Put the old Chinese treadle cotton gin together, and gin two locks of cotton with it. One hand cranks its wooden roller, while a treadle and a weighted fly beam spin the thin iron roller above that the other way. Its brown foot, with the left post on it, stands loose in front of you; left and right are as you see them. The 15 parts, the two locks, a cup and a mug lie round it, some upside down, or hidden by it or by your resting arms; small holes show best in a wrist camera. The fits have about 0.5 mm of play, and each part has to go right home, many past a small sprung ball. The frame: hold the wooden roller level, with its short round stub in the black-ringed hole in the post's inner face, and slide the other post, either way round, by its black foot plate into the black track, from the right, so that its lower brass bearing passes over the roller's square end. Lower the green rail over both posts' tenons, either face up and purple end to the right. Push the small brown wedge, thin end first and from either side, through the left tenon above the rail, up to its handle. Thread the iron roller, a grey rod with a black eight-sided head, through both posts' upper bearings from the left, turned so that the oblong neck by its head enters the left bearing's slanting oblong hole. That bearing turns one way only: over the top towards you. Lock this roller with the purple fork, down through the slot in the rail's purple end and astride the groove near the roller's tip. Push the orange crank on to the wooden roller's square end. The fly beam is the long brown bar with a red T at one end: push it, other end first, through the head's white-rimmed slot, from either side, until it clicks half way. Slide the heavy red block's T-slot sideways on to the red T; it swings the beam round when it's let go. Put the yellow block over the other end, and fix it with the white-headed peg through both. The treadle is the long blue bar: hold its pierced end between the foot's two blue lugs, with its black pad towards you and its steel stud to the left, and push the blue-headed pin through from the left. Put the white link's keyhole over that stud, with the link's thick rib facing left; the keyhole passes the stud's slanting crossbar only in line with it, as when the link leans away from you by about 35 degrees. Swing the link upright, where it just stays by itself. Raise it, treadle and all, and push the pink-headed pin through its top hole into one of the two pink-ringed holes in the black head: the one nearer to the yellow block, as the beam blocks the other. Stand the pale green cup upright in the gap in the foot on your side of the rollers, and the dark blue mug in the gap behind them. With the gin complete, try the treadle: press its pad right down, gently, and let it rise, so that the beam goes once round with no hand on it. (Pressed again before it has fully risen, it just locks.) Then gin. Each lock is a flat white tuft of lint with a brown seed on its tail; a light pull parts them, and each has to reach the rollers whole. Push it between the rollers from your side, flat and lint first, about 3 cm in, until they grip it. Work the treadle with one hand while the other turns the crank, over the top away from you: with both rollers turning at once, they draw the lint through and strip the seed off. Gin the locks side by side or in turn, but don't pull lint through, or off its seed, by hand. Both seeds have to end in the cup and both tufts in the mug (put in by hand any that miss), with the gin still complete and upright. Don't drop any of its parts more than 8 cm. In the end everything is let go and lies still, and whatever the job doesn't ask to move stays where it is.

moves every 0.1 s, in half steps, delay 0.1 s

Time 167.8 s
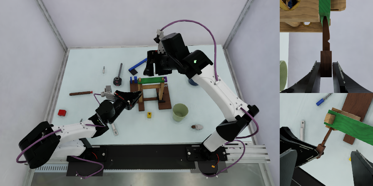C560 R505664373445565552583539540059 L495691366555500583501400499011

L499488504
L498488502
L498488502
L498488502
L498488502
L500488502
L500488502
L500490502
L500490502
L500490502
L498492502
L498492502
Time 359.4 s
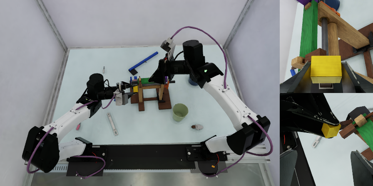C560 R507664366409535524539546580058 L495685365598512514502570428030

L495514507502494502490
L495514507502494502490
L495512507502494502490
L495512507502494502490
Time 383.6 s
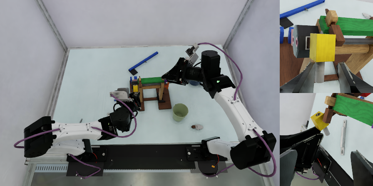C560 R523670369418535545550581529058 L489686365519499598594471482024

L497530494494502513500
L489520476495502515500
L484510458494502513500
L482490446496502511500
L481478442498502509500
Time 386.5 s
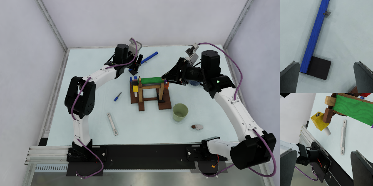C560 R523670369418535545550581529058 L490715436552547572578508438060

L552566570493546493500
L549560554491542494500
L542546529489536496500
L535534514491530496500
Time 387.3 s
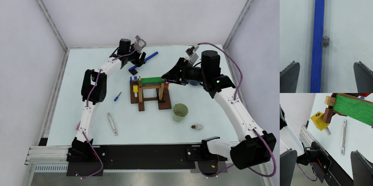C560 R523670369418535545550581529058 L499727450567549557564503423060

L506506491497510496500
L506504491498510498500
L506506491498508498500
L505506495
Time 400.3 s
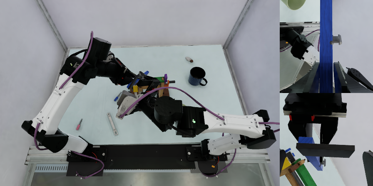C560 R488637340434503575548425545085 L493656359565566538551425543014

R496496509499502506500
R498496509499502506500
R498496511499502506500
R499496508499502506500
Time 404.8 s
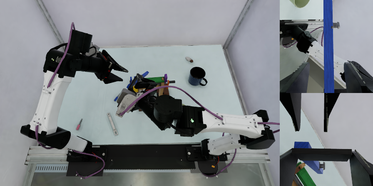C560 R488637342434501575551426545055 L480652359565567537554425539037

L482588554547518524500
L481590563551520525500
L480590567556520526506
L478592569558520528506
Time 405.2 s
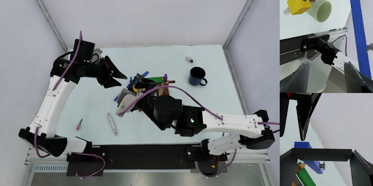C560 R488637342434501575551426545055 L477666364562567541565427521039

L476594568558518530509
L474592568558518530505
L472592566559518532509
L470592567557518532506
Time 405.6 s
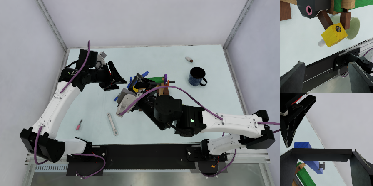C560 R488637342434501575551426545055 L474680369559566547574432502048

L469594565557518534509
L469592563555518534505
L466592559555518534505
L466590557556518536500
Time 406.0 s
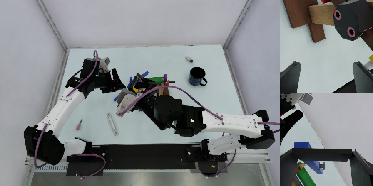C560 R488637342434501575551426545055 L470699375555564553582447479058

L463588554556516536500
L463584552556516538500
L460582550556514538500
L458578548554514539500
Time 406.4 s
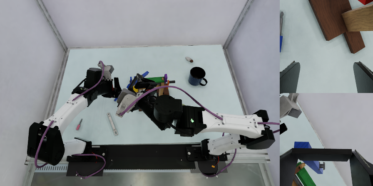C560 R488637342434501575551426545055 L465714378551562560586467462059

L459574544552512537500
L461570540548512538500
L466556535540508531500
L471540530533506526500
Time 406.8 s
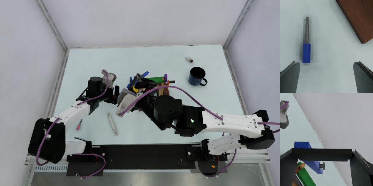C560 R488637342434501575551426545055 L460726381546559566586488450059

L478516526526502518500
L484504523518498511500
L489504516513496506500
L489508508507494505500
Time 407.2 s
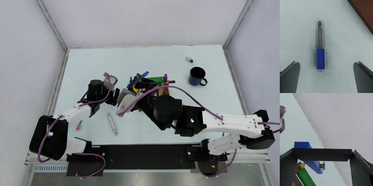C560 R488637342434501575551426545055 L459727383546555570585498447059

L489512504505494503500
L488516502501494504500
L490514500
L494508501
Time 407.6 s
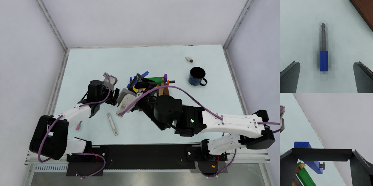C560 R488637342434501575551426545055 L458728384544555571585500448059

L496502503
hold
hold
hold
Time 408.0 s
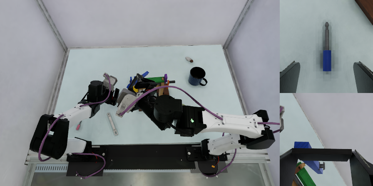C560 R488637342434501575551426545055 L458728384543555572586501449059

hold
L504518499500500500479
L504532499500502500479
L506538499500502500484
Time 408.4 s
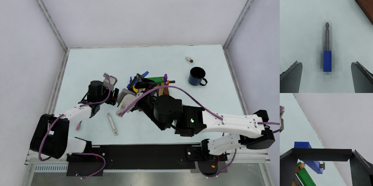C560 R488637342434501575551426545055 L457730384543555572586500449039

L506534499
L507518507
L508510509508500499500
L507506507506500499500
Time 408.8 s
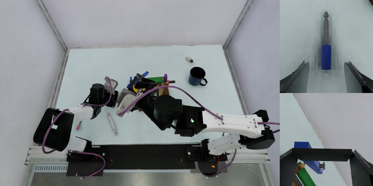C560 R488637342434501575551427545055 L457736384542556571586500449038

L507506505
L507506505
L507512503
L506514501
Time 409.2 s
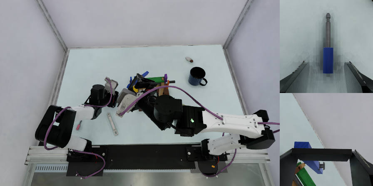C560 R488637342434501575551427545055 L457738384542555572586501449038

L506508501
L506500501
L507494503
L506496501
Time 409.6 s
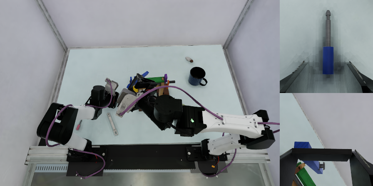C560 R488637342434501575551427545055 L457740384542555572586501449038

L508498499
L508498499
L506500497
L504500497
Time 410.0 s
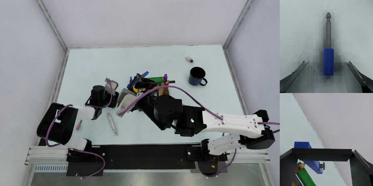C560 R488637342434501575551427545055 L457739384542555572586501449038

L504500497
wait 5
L500504502
L499510504
L499510504
L499510504500500500462
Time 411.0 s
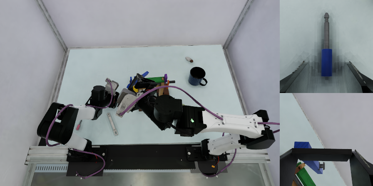C560 R488637342434501575551427545055 L458740385542555572586501449038

L498504502502500500462
L498504502500500500476
L496504501500500500490
L496502501500500500490
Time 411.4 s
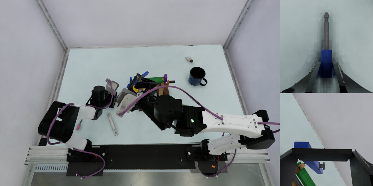C560 R488637342434501575551427545055 L458740385542554573586501449011

L498504500500500500490
hold
hold
hold
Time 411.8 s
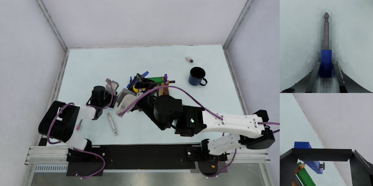C560 R488637342434501575551427545055 L458740385543554573586501449011

L499502496
L499502496
L499504496
L499502496
L499502496
L501502496
L499504496
L499502496
L499502496
L499502496
R496502501504500487490 L499486496
R490502502508498476490 L499468496
R485506505511498461490 L501448504500504500490
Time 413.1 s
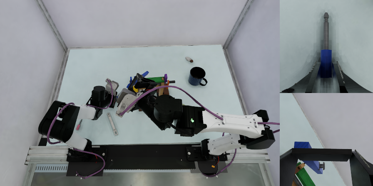C560 R488636342434501575550426545055 L458740385542554572586501449011

R481518506515496450490 L503428518506506501490
R481530508515496440490 L505416548517518503490
R483538507517494436490 L503412569527530505490
R485542507517494436490 L498424578534538506490
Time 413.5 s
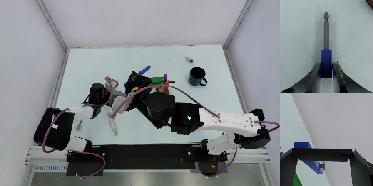C560 R484635342433509574532414540055 L457732386545554571583503445011

R487544508517494436490 L498436576538544509490
R489546508517492436490 L501450571541548511490
R489548508517492436490 L501450573547548510490
R489552508515490436490 L500440577555548510490
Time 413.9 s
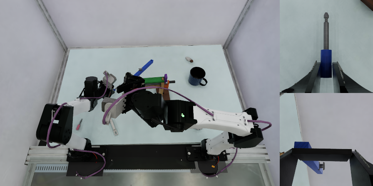C560 R481639343435521573507406534055 L455730394556549567572512432011

R489554508515490436490 L497434580561546509490
R489558508515488436490 L492434579565546510490
R491560508515488436490 L490436575567544510490
R491564508513486437490 L486440570567542510490
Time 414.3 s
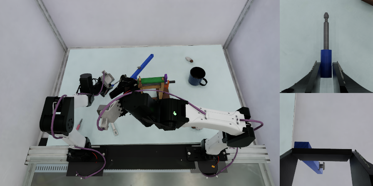C560 R478646344438534571480406527055 L452728401566539564558528423011

R491564508513486437490 L484440566567542512490
R491568508513486437490 L481440561567540512490
R493572505513484437490 L478442557570540514490
R493578505511484437490 L476448547570538514490
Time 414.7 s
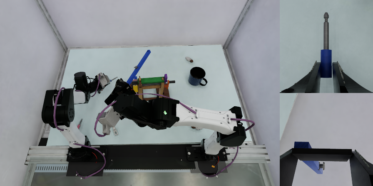C560 R476653345443544569457412521055 L449726407574529561546545423011

R493578507511484439490 L475454541568536514490
R493580507509482439490 L480456532559530513490
R495582507509482439490 L485456527553526511490
R497584507507480440490 L494456521542520508490
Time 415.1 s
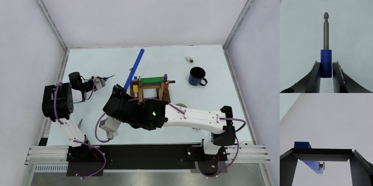C560 R474663345450555567434426512055 L445724410580520557534563430011

R497586507507480440490 L499462518531514504490
R499590504507478438490 L501468518521510504490
R501594504505478438490 L501472518517506503490
R503600504504478436490 L499476516513504502490
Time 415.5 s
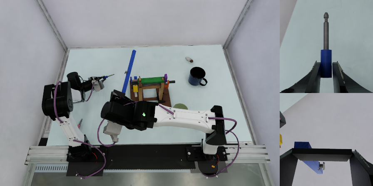C560 R471675346459566563416446502055 L444722410583515554528572436011

R505604503502478436490 L499478516511504502490
R507610505502476436490 L499482514508502501490
R511616504500476437490 L498488511506502501490
R515628503500476437490
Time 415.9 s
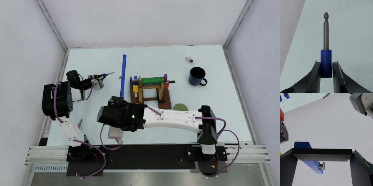C560 R468688347469574560406467491055 L444719412584513553527575439011

R519646505500476433490
R525658505499478439490
R526658507498482445490
R528632509497488462490
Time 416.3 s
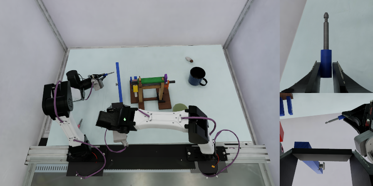C560 R468704347480580557402488482055 L445719412584513553526575439011

R524602510500494476490
R524584510501498486490
R528576511502502487490
R533578512500506488490 L515502491504504501490
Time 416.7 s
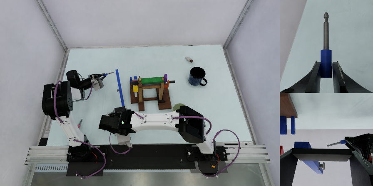C560 R469718348484582555402495479055 L444719412584513553526575439011

R537580513500508488490 L529502480511510504490
R546580516500510488490 L549504467520516507490
R552578515500512488490 L565510453524522508490
R558570518500516488490 L581514442526528509490
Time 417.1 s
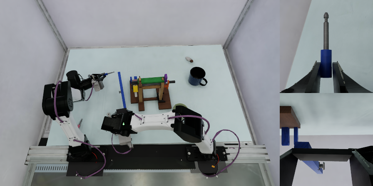C560 R471725350486582555402496481055 L446718411585512551523579443011

R563564521500520490490 L581510444530528511490
R569552520500520490490 L577508445532528510490
R573544521502520489490 L575508443532526510490
R564532515502516487490 L571508446530526511490
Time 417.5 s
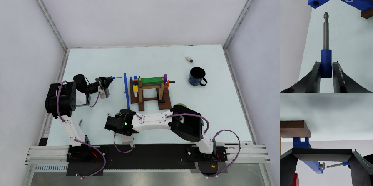C560 R476732353490583555401496488055 L459719403591509540511588454011

R550522509502512489490 L567508447528524511490
R540512505502508489490 L548506461522516508490
R539512501502508489490 L527508471511510504490
R539512501504506487490 L513508481504504501490
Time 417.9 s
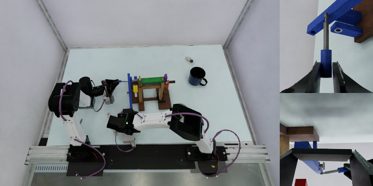C560 R478733354491583555401496490055 L467719397594509532503593464011

R539512501504506487490 L507510484
R537510501504506487490 L507512484
R529504503502504491490 L507514484
R519498503503502493490 L506512487
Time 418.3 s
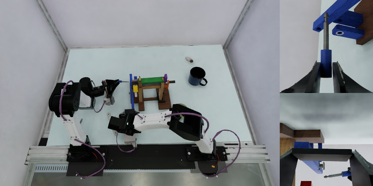C560 R481735354495583556400499493055 L467719397595508532503594466011

R511496502 L506508491
R504494501 L503504495
R500494500
R498494500
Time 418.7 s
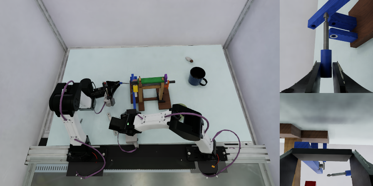C560 R483735354497582557400501493055 L468720395595509531503593464011

R498494500
R498494500
R498494500
R498494500
R498494500
R498496498
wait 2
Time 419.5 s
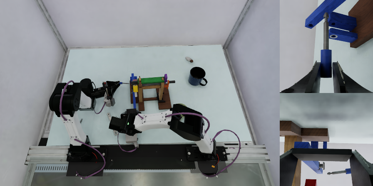C560 R482735354497582557400501493055 L468720395595509531503593465011

hold
L508502497502502502490
L515502491505506503490
L513502492505504503490
L509502494
L502502498
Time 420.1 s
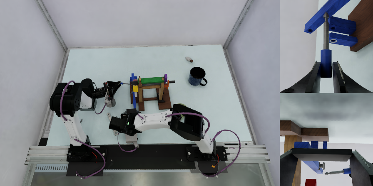C560 R482735354497582557400501493055 L470720394595509529501594466011

hold
hold
R499498496494500499490
R501494492487500498490
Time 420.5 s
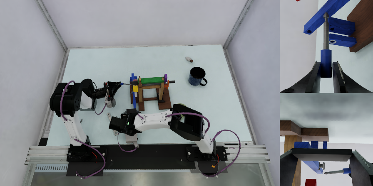C560 R483735354497582557400501493055 L470720394595509529501594467011

R500490490482500499490
R498482488478500500490
R490478492482500503490
R487478494487500506490 L500496502
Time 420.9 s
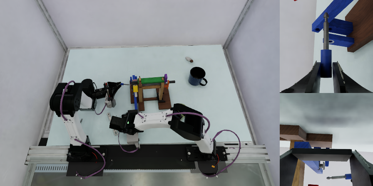C560 R484735353500586552400504493055 L470721394595510529501594466011

R487484496491500506490 L500494502
R489488498493500505490 L500494502
R488488500495500505490 L500494502
R486486501497500505490 L500494502
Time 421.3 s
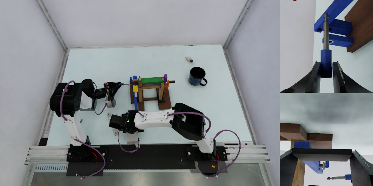C560 R484734352500587549400503493055 L470721394595510529501594465011

R486486501497500507490 L498494502
R490490500 L498494502
hold
hold
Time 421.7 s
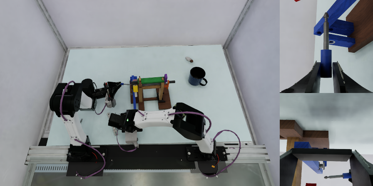C560 R483733352497588547400501493055 L470721394595510529501594466011

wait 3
R498506502
R498512502
R498518502
R499524504
R501528504
R501536504
